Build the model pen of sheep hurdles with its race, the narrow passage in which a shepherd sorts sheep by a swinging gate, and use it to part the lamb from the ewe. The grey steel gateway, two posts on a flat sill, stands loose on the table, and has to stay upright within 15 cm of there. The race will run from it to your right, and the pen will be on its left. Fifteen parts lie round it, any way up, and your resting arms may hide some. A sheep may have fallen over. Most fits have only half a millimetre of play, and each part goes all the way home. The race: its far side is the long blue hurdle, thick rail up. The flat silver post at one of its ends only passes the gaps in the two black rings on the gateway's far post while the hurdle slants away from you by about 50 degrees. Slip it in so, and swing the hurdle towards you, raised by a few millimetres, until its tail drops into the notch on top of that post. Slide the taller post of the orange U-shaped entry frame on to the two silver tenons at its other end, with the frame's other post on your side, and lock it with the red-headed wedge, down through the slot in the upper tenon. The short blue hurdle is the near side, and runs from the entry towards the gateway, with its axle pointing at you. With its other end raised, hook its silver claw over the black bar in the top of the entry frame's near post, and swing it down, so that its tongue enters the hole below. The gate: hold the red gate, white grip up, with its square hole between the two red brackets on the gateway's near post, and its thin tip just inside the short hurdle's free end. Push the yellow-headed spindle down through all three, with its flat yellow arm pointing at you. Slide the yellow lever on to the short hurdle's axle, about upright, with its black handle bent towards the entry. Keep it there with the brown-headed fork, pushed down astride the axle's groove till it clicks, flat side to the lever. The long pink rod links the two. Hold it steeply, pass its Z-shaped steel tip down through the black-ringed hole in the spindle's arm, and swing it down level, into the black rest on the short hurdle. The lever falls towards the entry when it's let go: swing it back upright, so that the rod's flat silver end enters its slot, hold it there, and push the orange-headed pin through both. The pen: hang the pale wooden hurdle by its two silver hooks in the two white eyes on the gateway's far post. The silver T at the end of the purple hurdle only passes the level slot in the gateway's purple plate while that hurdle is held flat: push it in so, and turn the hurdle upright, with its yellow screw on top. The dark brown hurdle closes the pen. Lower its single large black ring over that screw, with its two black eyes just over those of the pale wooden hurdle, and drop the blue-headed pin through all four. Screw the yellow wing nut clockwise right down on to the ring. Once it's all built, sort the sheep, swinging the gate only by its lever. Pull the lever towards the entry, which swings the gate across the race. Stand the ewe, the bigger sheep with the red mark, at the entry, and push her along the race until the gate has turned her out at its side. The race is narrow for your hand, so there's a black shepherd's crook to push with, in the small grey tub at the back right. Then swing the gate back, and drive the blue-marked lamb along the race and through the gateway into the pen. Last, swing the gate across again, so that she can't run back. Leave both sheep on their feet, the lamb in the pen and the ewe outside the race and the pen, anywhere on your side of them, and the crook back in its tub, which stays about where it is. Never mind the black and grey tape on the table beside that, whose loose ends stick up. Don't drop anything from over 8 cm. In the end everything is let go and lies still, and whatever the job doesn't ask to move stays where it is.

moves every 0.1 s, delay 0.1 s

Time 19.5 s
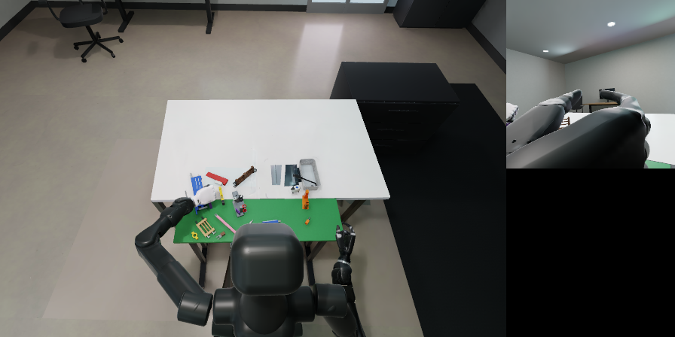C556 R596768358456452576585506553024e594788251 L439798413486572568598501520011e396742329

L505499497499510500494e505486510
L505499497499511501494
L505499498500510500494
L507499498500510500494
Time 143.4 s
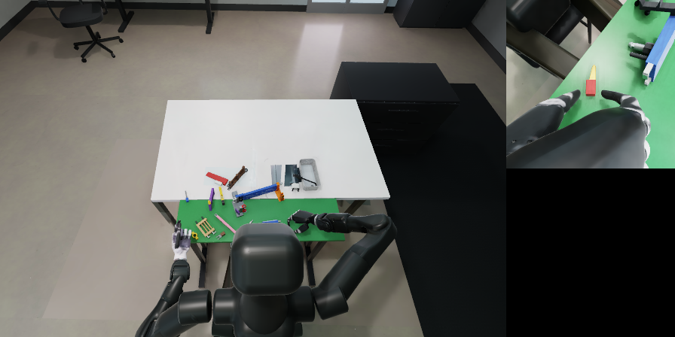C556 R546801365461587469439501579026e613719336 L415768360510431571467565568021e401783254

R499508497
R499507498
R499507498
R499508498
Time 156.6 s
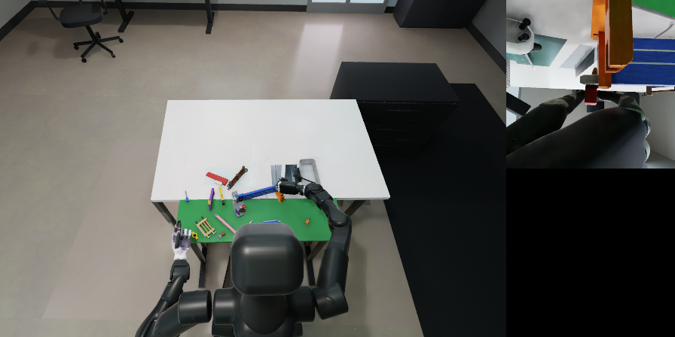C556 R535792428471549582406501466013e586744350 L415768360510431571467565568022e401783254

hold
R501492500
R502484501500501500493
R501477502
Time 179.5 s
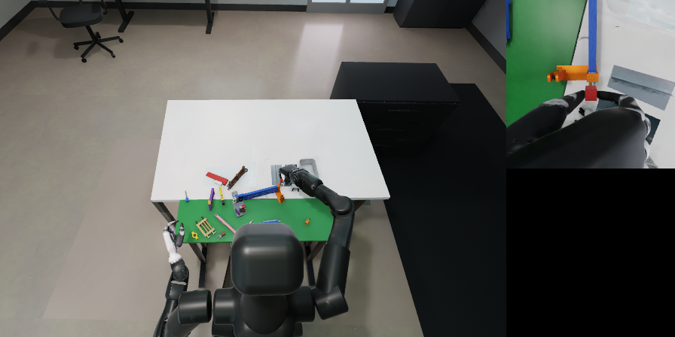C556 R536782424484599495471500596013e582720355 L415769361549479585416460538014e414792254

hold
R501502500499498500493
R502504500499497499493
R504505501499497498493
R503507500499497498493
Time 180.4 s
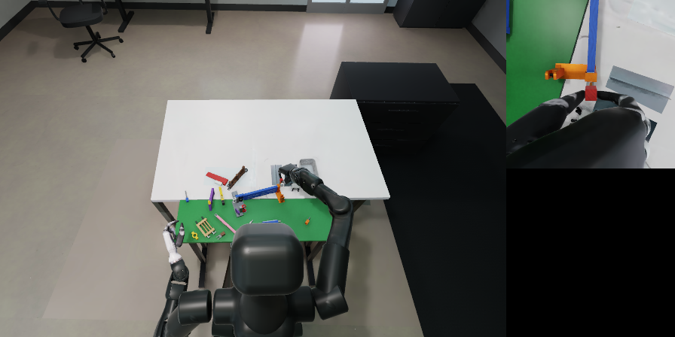C556 R536783425485599494467501594013e581720355 L415769361549480585417460538014e415792254

R502502499
R502502499
R502502499
R502502499
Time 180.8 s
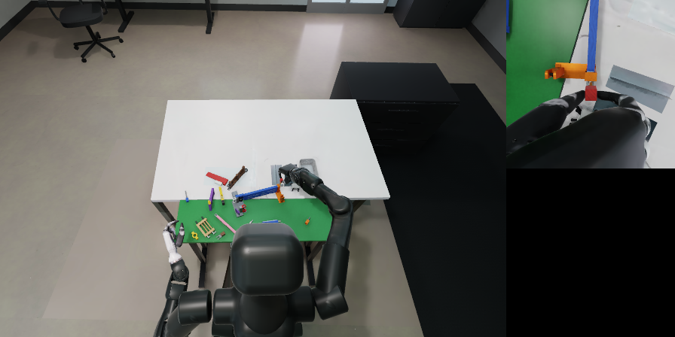C556 R536783425485599494467501594013e581720355 L415769361549480585417460538014e415792254

hold
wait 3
R501502500
R502503500500501498493
R502503500
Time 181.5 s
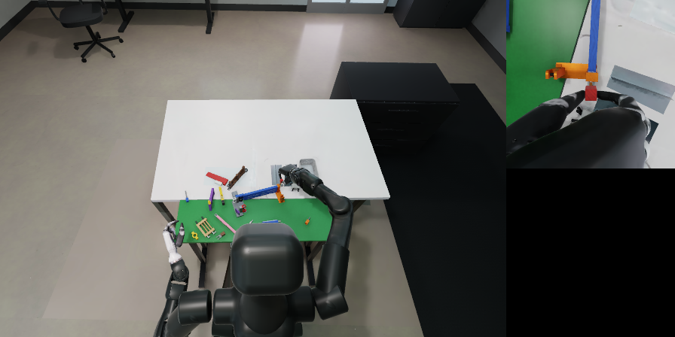C556 R536784424486599493466501594013e581720355 L415769361549480585417460538014e415792254

hold
hold
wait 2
R499498500501502501493
R498497501503504502493
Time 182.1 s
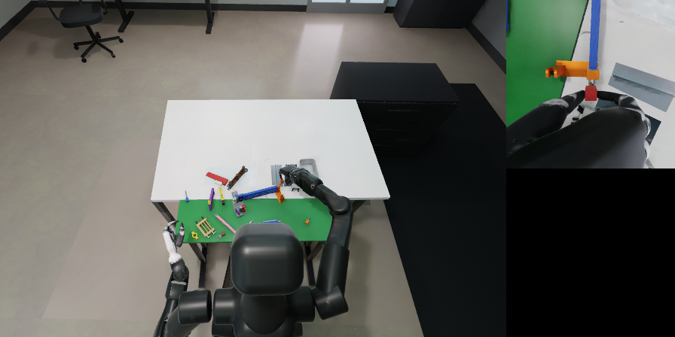C556 R537785424488599494468502595013e581720355 L415769361549480585417460538014e415792254

R498498500502503502493
hold
hold
hold
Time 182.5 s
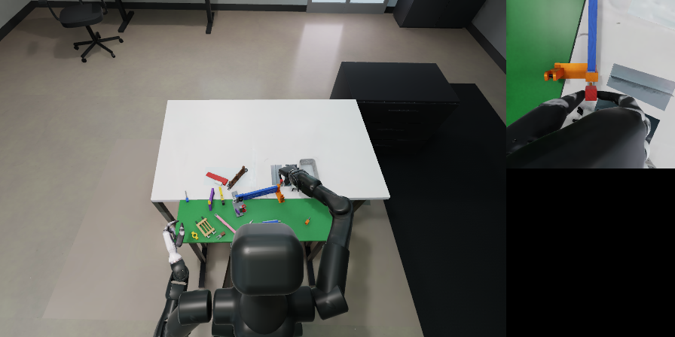C556 R536784424487599496470500595013e582720355 L415769361549480585417460538014e415792254

hold
hold
hold
hold
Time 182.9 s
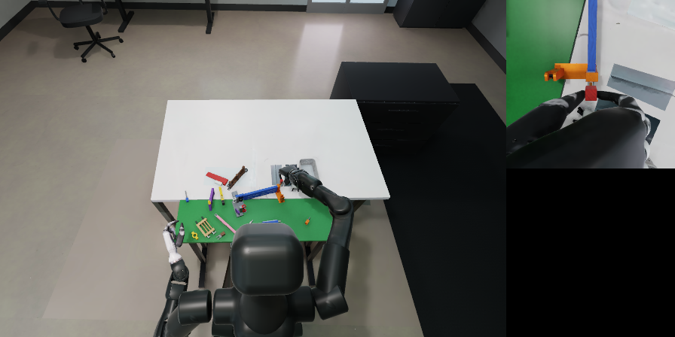C556 R536784424486599496470500596013e582720355 L415769361549480585417460538014e415792254

hold
R499500500500499499493
R499501500499497498493
R498502500500497498493
R500503501
R499504500
R500504500
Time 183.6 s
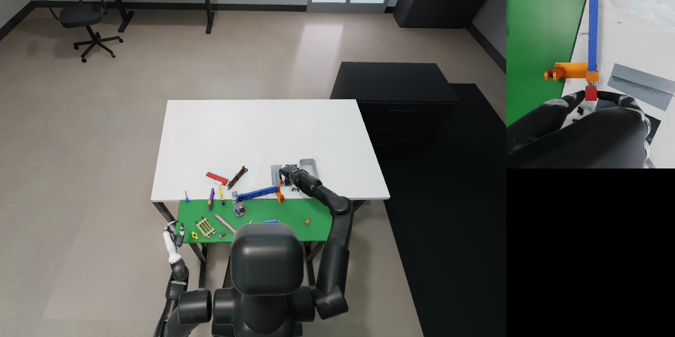C556 R536785424487599495469501595013e581721355 L415769361549480585417460538014e415792254

R500504500
R500504500
R500504501e495496502
R500504501e495495502
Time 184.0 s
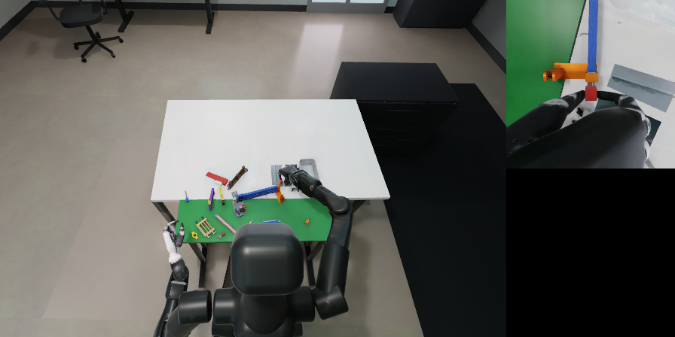C556 R536785424487599495469500595013e581721355 L415769361549480585417460538014e415792254

R500502500
hold
hold
hold
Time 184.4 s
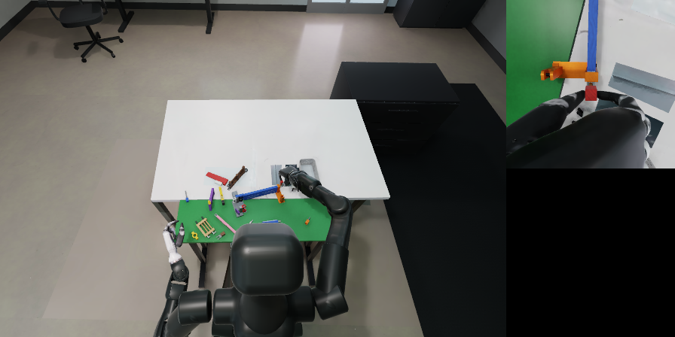C556 R537787424488599495469501595013e580720356 L415769361549480585417460538014e415792254

R501502500500498501493
R502504500500496501493
R502506500500496502493
R499507500500495502493
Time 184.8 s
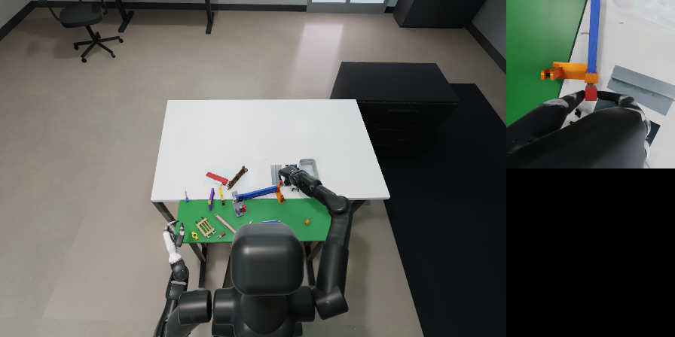C556 R536787425486599495466500594013e580721356 L415769361549480585417460538014e415792254

R500508499500497501493
R501507499
R500506499
R500506499
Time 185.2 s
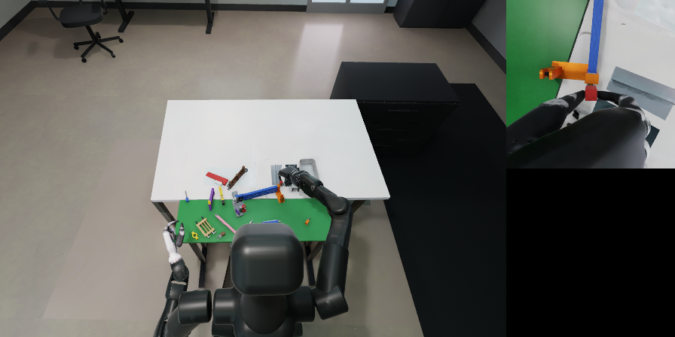C556 R536789425485599495463499593013e581722355 L415769361549480585417460538014e415792254

R500506499
R500506499
R500506499
R500506499
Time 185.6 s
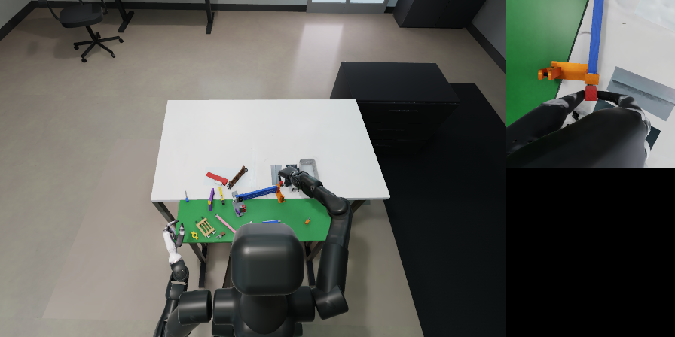C556 R536790425485599495463499593013e580723355 L415769361549480585417460538014e415792254

R500506499
R500507498e497499501
R500507498e496499501
R500506498
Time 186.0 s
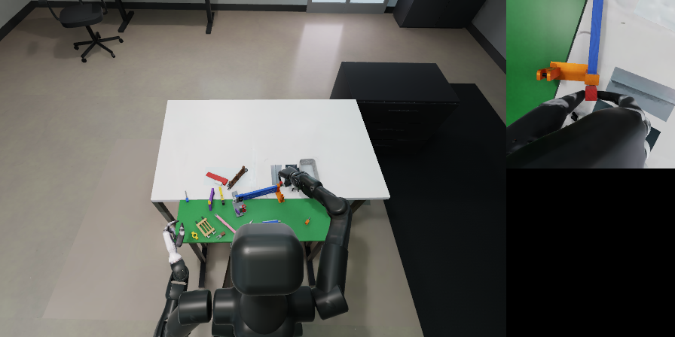C556 R536791425484599496463498593013e580723356 L415769361549480585417460538014e415792254

R500507498
R500508498
R500507497
R500507497
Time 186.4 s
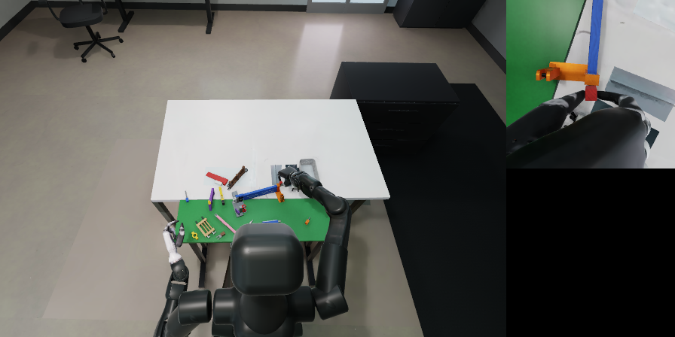C556 R536791425485599496463498593013e579723356 L415769361549480585417460538014e415792254

R501507497
R501507497
R501507496
R501506497
R501506497
R501507497
R501504498498502498493
R500500499498503497493
R499499499498504497493
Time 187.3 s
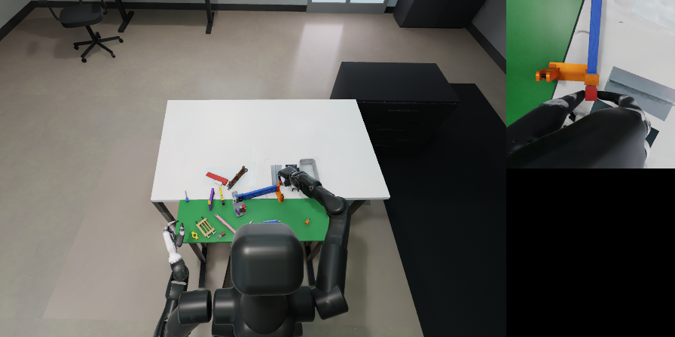C556 R536791426485599496464498593013e579723356 L415769361549480585417460538014e415792254

R498498500499504498493
R498498500499503498493
R498497500499503498493
R498497500
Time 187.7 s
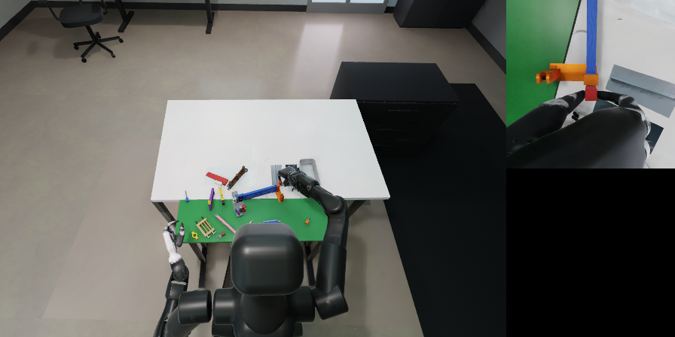C556 R536791426488599495469501595013e577722356 L415769361549480585417460538014e415792254

R498497500
R498497500
R499497500
R499498500
hold
